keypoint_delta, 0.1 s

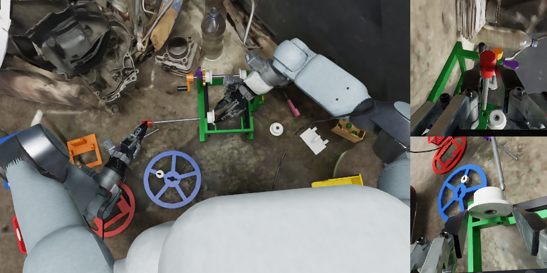R 35 1020 296, -68 62 -38, -3 49 87, 49. L -197 1055 273, 46 22 86, -1 -97 26, 16. Camera 1194, 0 98 22, 100 0 0

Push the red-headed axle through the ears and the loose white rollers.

R501505499499522537502480463 L500500500500515496500485504
